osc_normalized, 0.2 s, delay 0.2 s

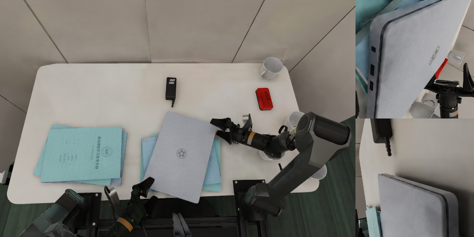R 285 -212 57, 49 76 -44, -16 -41 -90, 95. L 49 50 78, 72 -55 -42, 54 6 84, 100. Camera -8 1 864, 38 -6 -92, -4 -100 5

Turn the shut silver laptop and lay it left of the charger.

[0.025, 0.058, -0.003, 0.000, 0.000, 0.000, -0.91, 0.000, 0.000, 0.000, 0.000, 0.000, 0.000, -1.00]
